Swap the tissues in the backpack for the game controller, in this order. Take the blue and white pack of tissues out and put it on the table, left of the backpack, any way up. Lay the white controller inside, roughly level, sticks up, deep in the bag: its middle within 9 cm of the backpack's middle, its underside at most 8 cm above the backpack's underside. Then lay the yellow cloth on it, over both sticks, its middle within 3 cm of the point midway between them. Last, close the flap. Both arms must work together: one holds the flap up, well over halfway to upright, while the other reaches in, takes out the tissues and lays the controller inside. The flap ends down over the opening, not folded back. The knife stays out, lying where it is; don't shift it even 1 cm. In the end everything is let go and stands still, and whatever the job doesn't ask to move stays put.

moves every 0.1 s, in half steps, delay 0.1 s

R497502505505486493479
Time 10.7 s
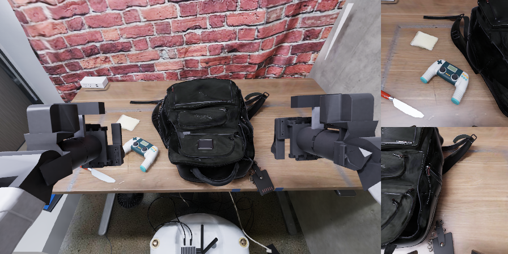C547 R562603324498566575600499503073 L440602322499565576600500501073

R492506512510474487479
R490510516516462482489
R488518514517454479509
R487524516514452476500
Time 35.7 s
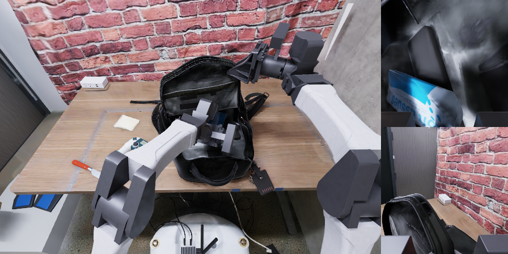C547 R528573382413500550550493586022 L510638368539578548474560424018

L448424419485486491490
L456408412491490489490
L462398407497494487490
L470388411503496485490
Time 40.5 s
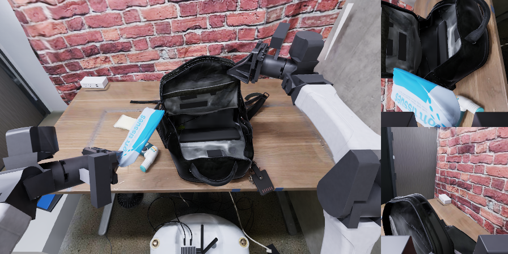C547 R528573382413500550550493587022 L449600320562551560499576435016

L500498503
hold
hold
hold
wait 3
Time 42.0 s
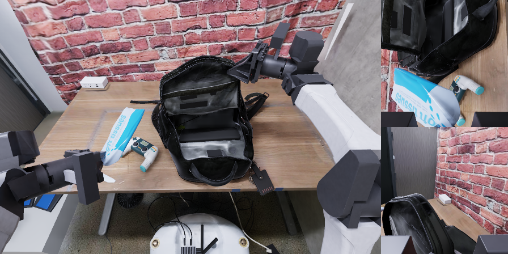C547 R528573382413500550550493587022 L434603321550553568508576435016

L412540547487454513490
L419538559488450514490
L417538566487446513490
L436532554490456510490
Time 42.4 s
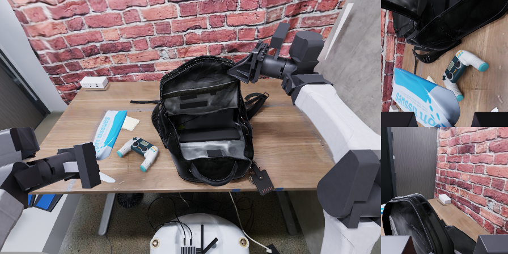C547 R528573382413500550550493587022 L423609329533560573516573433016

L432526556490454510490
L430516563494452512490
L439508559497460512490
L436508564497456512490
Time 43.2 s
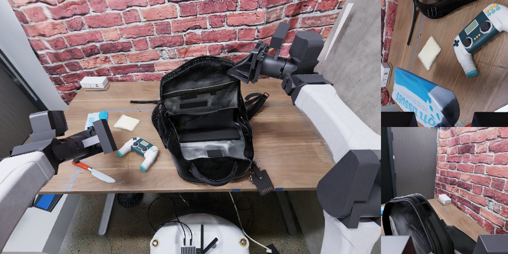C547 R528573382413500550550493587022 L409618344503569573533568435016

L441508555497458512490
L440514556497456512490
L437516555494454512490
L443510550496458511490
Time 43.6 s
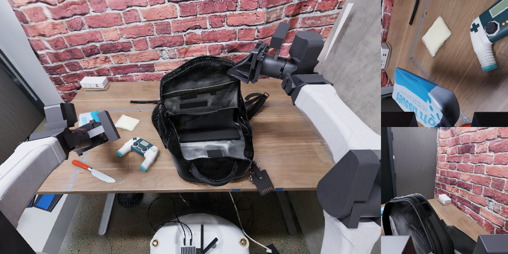C547 R528573382413500550550493587022 L402622354487570570541568439016

L442520549494456512490
L440530543492452512490
L449526535493460511490
L447540530491466507490
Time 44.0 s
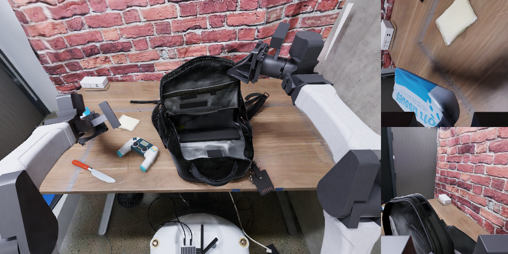C547 R528573382413500550550493587022 L394625364472570566548570447015

L446550525489474506490
L448544528492478506490
L447554527494484505490
L439560523495486504490
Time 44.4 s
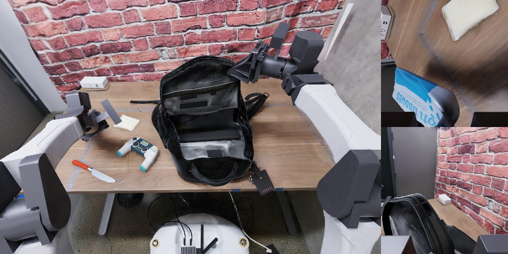C547 R528573382413500550550493587022 L390632369467572562550569447015

L440552525498488504490
L441554532499490506490
L449550533501494504490
L457544536501496504490
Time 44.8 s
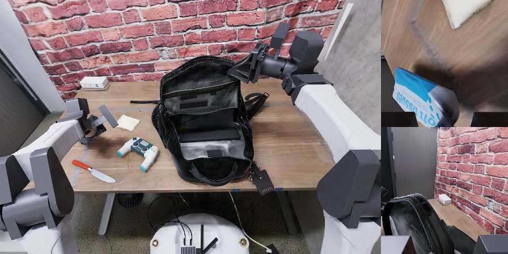C547 R528573382413500550550493587022 L382641372465573559553567448015

L466534527
L473530521
L480528513
L483530514
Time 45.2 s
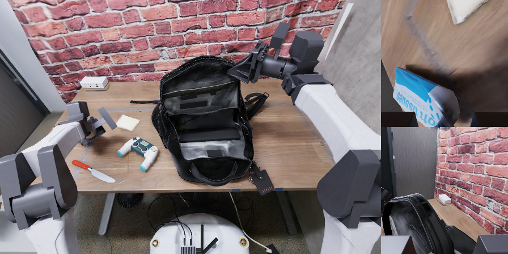C547 R528573382413500550550493587022 L379646375464573559553568449015

L483526511
L485528507
L485530504
L487532503
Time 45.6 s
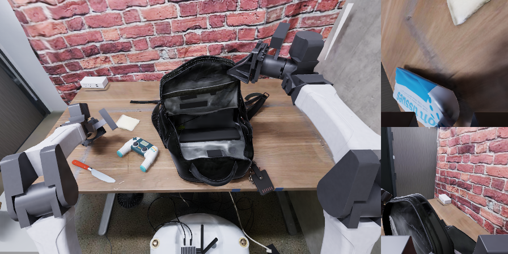C547 R528573382413500550550493587022 L379647376464572560553569450015

L488538502
L490544497
L491544495494498502490
L491540492494498502490
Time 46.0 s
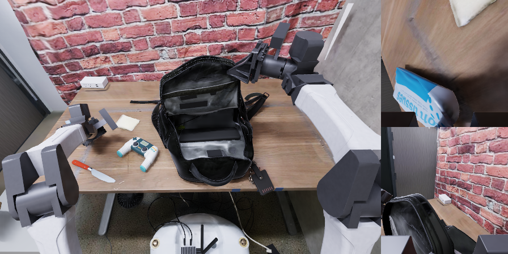C547 R528573382413500550550493587022 L378648377464570561552570451015

L491536492494498502490
L491532495494498502490
L491528495494496502490
L491528495494496502490
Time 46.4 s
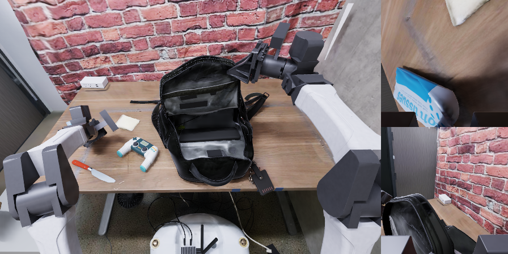C547 R528573382413500550550493587022 L378649377464570562552570451015

L489528493494496502490
L489528493494496502490
L491528495494496502490
L489528493494496502490
L489528493494496502490
L489530493494496502490
L489530493494496502490
L489530493494496502490
L491530492493496501490
L491530492493496501490
L491528492493496501490
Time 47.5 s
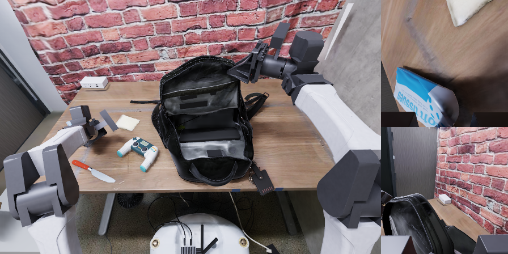C547 R528573382413500550550493587022 L378650377464570561552570450015

L491520492494496502490
L491518492494496502490
L491520492494496502490
L491518492494496502490
L491518492494496502490
L491520492494496502490
L491518492494496502490
L491520492494496502490
L491520492494496502490
L491520492494496502524
L491520492494496502524
L491520492494496502522
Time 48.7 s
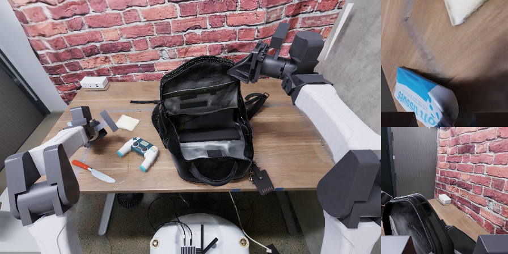C547 R528573382413500550550493587022 L378650377464570562552570451036

L493518491493498501500
L494512492494498502500
L495506494
L496506495
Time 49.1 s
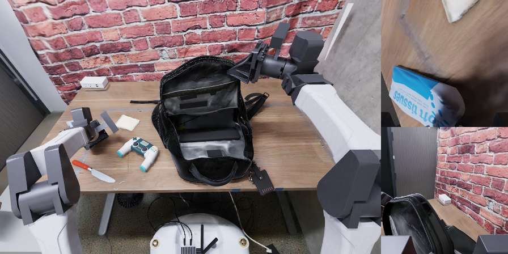C547 R528573382413500550550493587022 L378652377463571560552570450038

L496506495
L505478483
L513450469
L525426457496498498522
L537402447498498497522
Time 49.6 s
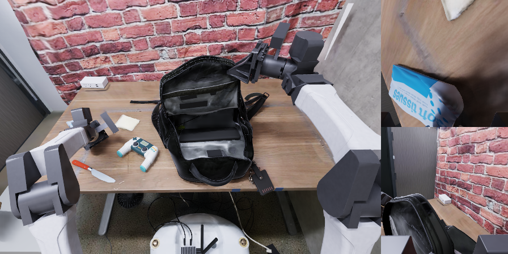C547 R528573382413500550550493587022 L378651374463572559551569449047

L563384447502498480512
L584384446505498465500
L601404447505500455500
L610430448503500449500
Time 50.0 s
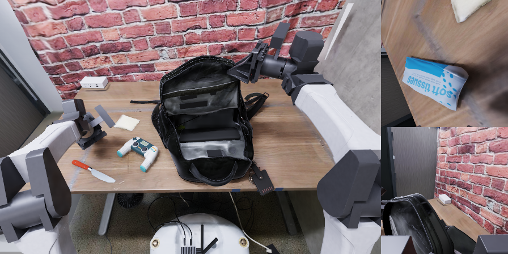C547 R528573382413500550550493587022 L384634368467572561558566452060

L605456449500500452500
L607478445497500451500
L611484440497502451500
L609482441498502453500
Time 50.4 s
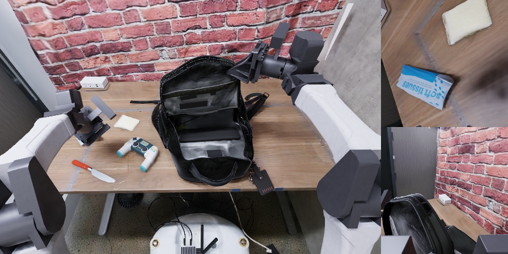C547 R528573382413500550550493587022 L397630363482577561570554453060

L610476446502500455500
L611472450505500455500
L611476450505500455500
L611476450505500455500
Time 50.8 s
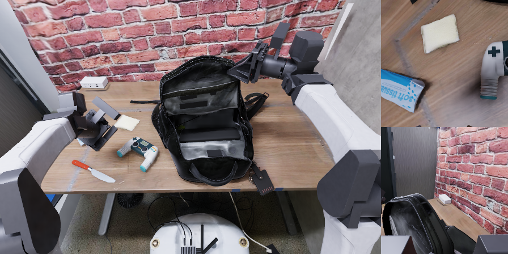C547 R528573382413500550550493587022 L410629356496578562579540454060

L609476451505500455500
L608474455505500455500
L609478457508498453500
L608480460510498451500
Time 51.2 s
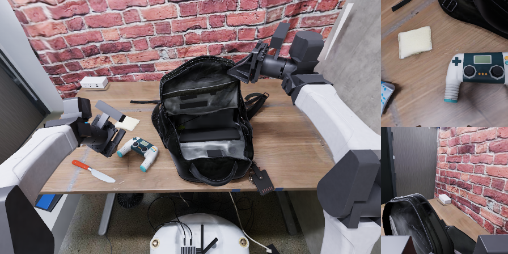C547 R528573382413500550550493587022 L424630349511578562585525454060

L599482464511498456500
L593492472510500461500
L582500478511500468500
L573504480510500474500
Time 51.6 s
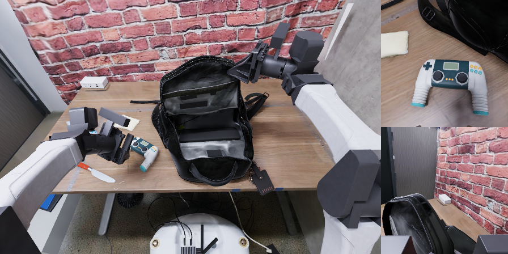C547 R528573382413500550550493587022 L436633343523575563589510456060

L560504485511500478500
L548496493511500481500
L539488497513500484500
L536484500512500486500
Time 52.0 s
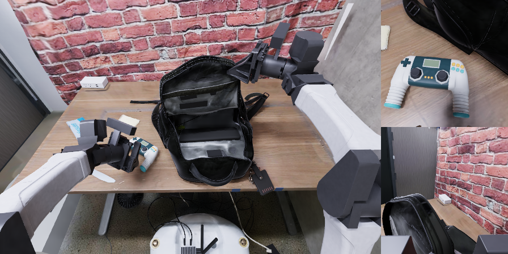C547 R528573382413500550550493587022 L442639340527573563590504456060

L534482498510500487500
L532482498508502488500
L530484496508502488500
L529486492507502489500
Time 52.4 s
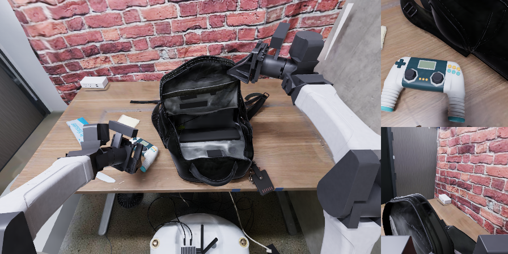C547 R528573382413500550550493587022 L444641340529571564590502457060

L529488492507502489500
L528482493508502491500
L523476497507502492500
L520472497508502494500
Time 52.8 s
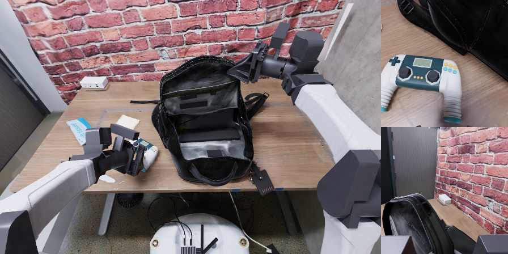C547 R528573382413500550550493587022 L445643339530570564590501457060

L519470498508502494500
L519470498508502494500
L517474496505502493500
L518476493505502493500
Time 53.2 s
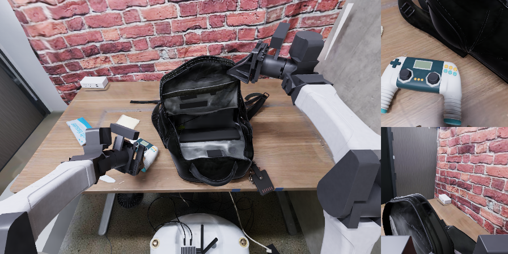C547 R528573382413500550550493587022 L445642340530569566591502458060

L518476493503502495500
L518476493503502495500
L518476493503502495500
L518476493503502495500
L518476493503502495500
L515480493503502495500
L509490493
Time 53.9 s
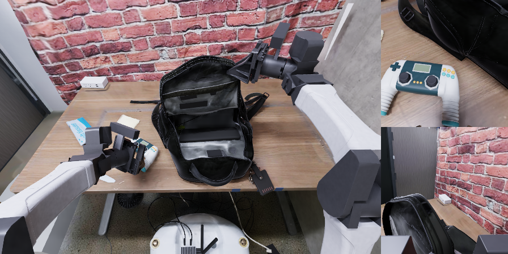C547 R528573382413500550550493587022 L447639340531567567590502457060

L504502492
L504508492
L502508493
L501506494
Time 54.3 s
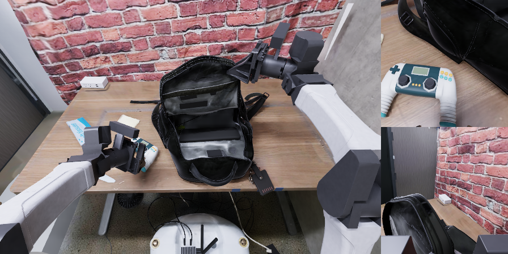C547 R528573382413500550550493587022 L447639339532567567590501457060

L501506494
L502506493
L501506494
L501506494
L501506494
L501506494
L501506494
L508524507505502493500
L513540520514502492500
L519554533521504488500
L520558548526504487500
L516544549523502490500
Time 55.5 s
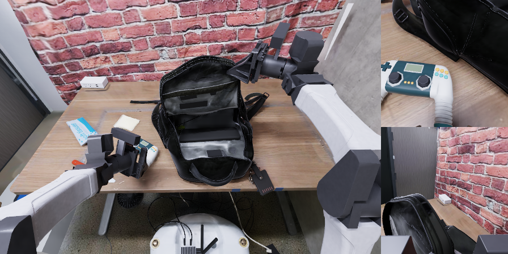C547 R528573382413500550550493587022 L450647340536562570590498456060

L512524544521502494500
L511506540517500496500
L509506534514500499500
L507514522507500499500
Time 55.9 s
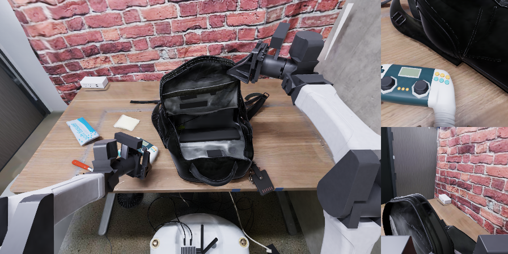C547 R528573382413500550550493587022 L451650345538555574589499455060

L504518512
L501518507
L499516506
L500516503498500501460
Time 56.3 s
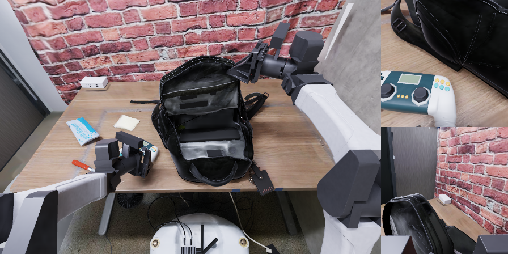C547 R528573382413500550550493587022 L452650346538554575589500455060

L500518503497500500460
L500518503496500501460
L500518503496500501473
L500518503496500501474
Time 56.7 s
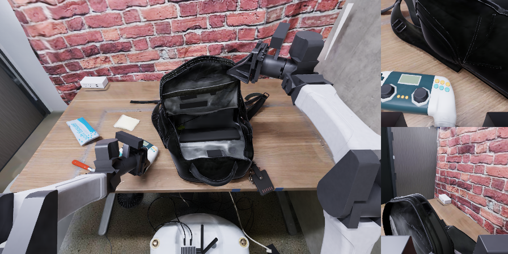C547 R528573382413500550550493587022 L452650346538554575589500455026

L500518503496500501474
L500518503
L503484500
L503448498
L506414495
L509386493
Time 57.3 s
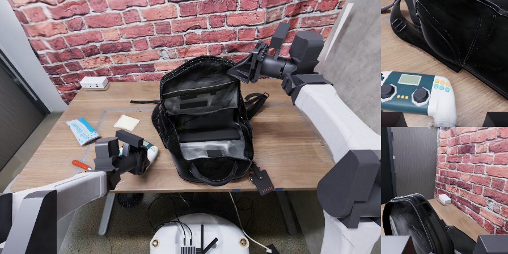C547 R528573382413500550550493587022 L452648345538557572589497455026

L515360493507496502490
L517340502514492504490
L529328495513478507490
L538326487509468508490
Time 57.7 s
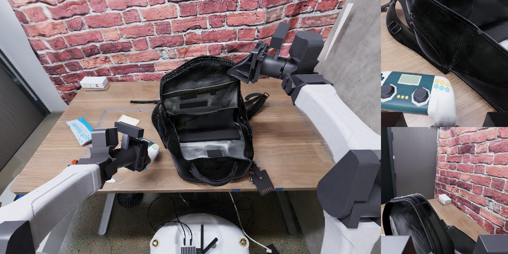C547 R528573382413500550550493587022 L457633341537561570590495457026

L555342476505460509490
L563362473502456509490
L560396475501458507490
L552422482502458506490
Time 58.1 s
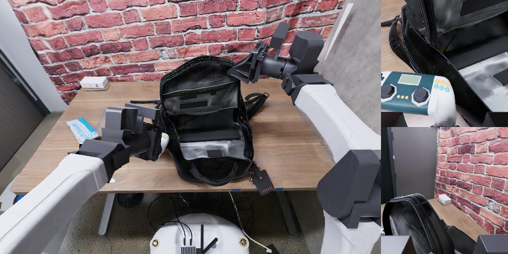C547 R528573382413500550550493587022 L473615336527565571594497466026

L544436488502460506490
L546448499505462506490
L552454510507464505490
L560456511508466504490
